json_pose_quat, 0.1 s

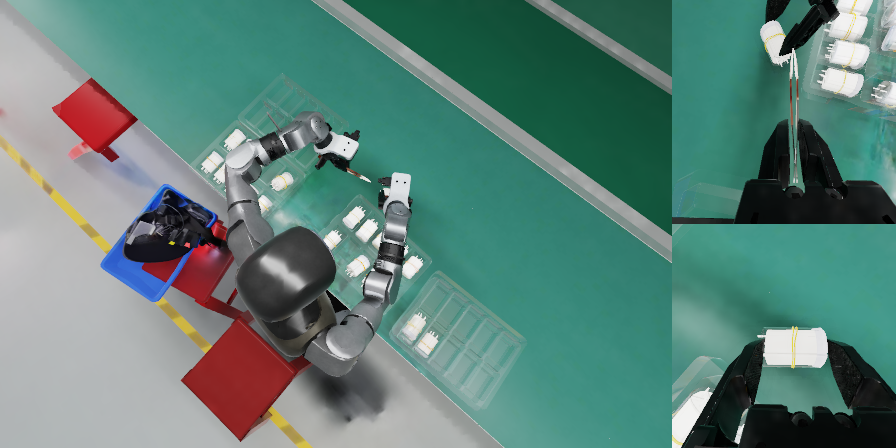R 381 71 49, 47 45 -76, 69 -72 -1, 54. L 310 194 111, 21 -56 -81, -93 -36 1, 7. Camera 50 -86 1009, 15 19 -97, 78 -63 0
{"right": {"position": [0.381, 0.071, 0.049], "rotation": [0.133, -0.872, -0.347, -0.320], "gripper": 0.054}, "left": {"position": [0.310, 0.194, 0.111], "rotation": [0.181, 0.786, -0.534, 0.253], "gripper": 0.007}}

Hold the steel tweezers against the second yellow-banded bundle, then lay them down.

{"right": {"position": [0.374, 0.066, 0.035], "rotation": [0.119, -0.878, -0.353, -0.301], "gripper": 0.033}, "left": {"position": [0.312, 0.198, 0.113], "rotation": [0.174, 0.789, -0.532, 0.254], "gripper": 0.000}}
